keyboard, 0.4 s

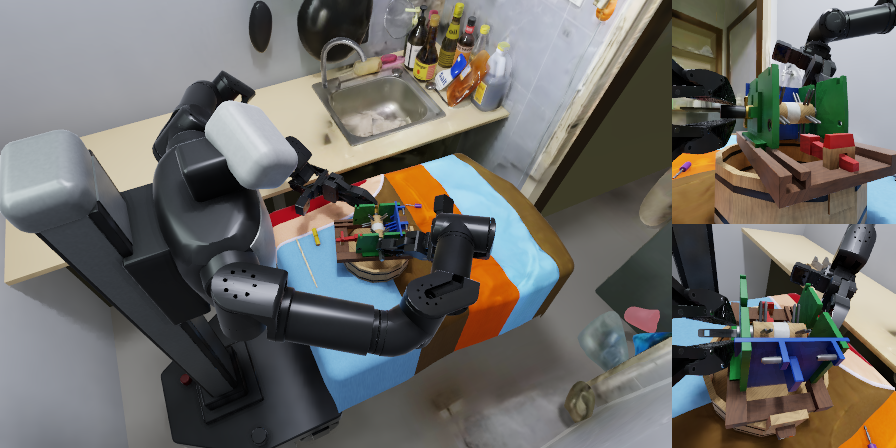R 125 1003 614, -64 68 36, 74 67 5, 19. L 109 1006 775, 88 0 -48, 1 100 0, 18. Camera 1146, 0 82 57, 100 0 0

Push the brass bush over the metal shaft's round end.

R> f1 L> s7 x18
